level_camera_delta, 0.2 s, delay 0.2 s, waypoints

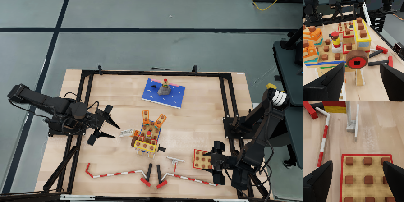R 257 923 105, -68 72 12, 15 -1 99, 58. L -166 798 218, 85 41 -33, -37 0 -93, 42. Camera 1034, 0 91 42, 100 0 0

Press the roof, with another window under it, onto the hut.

R503507501499500501501 L500501500500500500501
